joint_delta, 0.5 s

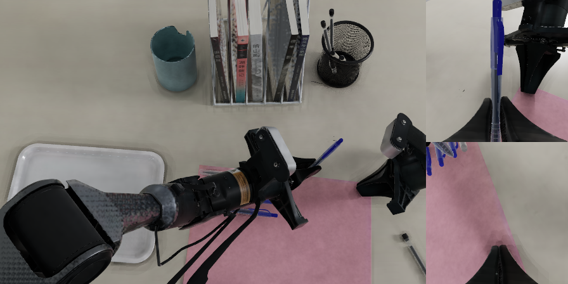R joints -18 119 -54 49 62 -110, 288 -241 15, -5 69 -72, 80 -40 -44, 0. L joints -51 121 -57 23 -39 -12, 298 -137 79, 38 -83 -40, -91 -41 -1, 7. Camera 3 -4 853, 40 2 -92, 1 -100 -2

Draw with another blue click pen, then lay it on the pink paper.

R502504500496489501500 L505500501500495502493
